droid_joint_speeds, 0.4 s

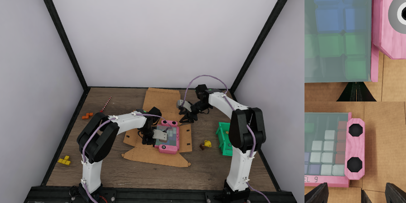R joints 11 116 93 -55 -37 -72, 397 -123 103, 3 62 -78, 100 -7 -2, 55. L joints -40 112 75 -47 13 56, 271 40 26, -5 -24 -97, -100 9 3, 0. Camera -130 48 804, 68 0 -73, 2 -100 1

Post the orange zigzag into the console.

[0.00, 0.00, 0.00, 0.00, 0.00, 0.00, 0.36, 0.36, -0.30, -0.01, -0.28, 0.01, 0.04, 0.83]
